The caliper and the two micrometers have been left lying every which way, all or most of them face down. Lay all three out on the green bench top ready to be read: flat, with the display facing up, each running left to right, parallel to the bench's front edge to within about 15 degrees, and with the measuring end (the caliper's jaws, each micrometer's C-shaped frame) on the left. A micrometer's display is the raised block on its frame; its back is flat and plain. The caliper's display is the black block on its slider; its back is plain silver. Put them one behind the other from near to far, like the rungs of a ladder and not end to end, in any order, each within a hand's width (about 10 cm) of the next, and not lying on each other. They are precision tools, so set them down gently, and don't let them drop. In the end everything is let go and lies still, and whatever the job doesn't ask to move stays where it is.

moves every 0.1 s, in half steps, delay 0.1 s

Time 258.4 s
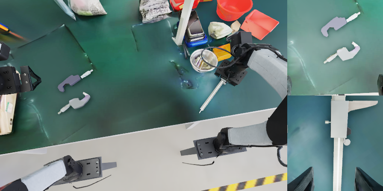C567 R591660335515597519577501436049 L407603304494589546599500514098

R501502504
hold
hold
hold
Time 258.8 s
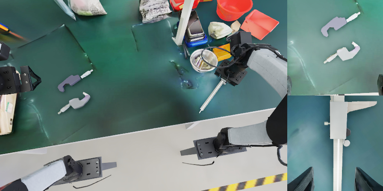C567 R591660335516597519576500435049 L407603304494589546599500514098

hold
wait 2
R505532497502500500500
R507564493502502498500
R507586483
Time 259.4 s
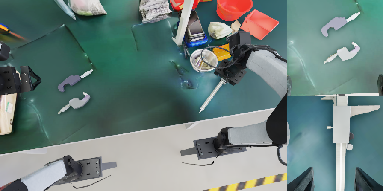C567 R591662337517596523576502435049 L407603304494589546599500514098

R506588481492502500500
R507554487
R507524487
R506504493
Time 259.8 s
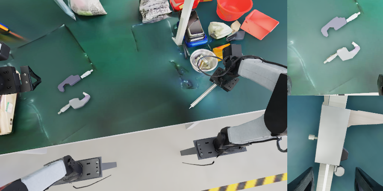C567 R591674335517596520576500435049 L407603304494589546599500514098

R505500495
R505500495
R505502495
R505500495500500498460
